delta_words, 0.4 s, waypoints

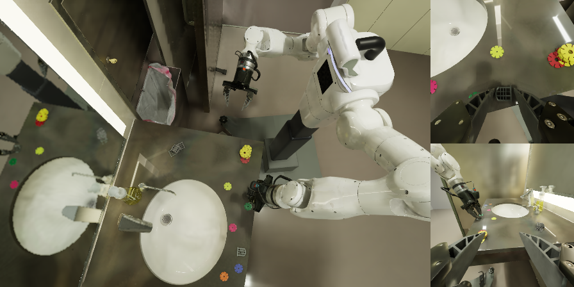R 82 929 464, -26 26 -93, -96 0 27, 58. L 151 1046 131, -38 90 19, 42 -1 91, 41. Camera 1071, 0 95 31, 100 0 0

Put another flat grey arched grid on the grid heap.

R right 0 tipaway 0 open 1 L right 2 down 6 near 3 ccw 1 open 1
